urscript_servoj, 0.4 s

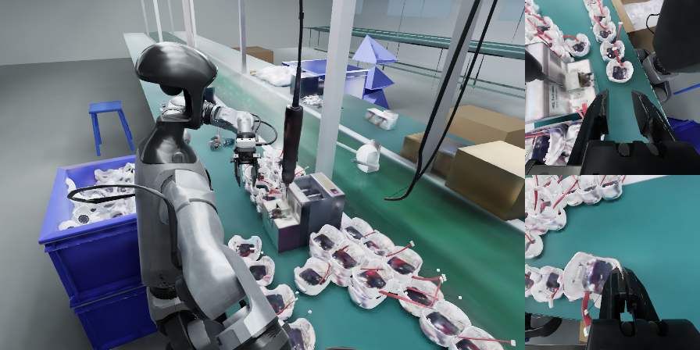R joints 13 -94 42 48 108 -3 65, 160 -463 94, 66 16 -74, 3 -98 -18, 4. L joints -79 95 -70 -28 -54 11 -65, 180 88 160, -22 -68 -70, -95 30 1, 31. Camera -50 -572 583, 34 80 -50, 92 -39 0
servoj([0.2250, -1.6488, 0.7273, 0.8299, 1.8814, -0.0524, 1.1339]) # right
rq_move(242) # right
servoj([-1.3842, 1.6509, -1.2295, -0.4902, -0.9420, 0.1974, -1.1415]) # left
rq_move(157) # left

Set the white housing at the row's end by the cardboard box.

servoj([0.3419, -1.6777, 0.6456, 0.8116, 1.9500, 0.0624, 0.9702]) # right
rq_move(255) # right
rq_move(153) # left
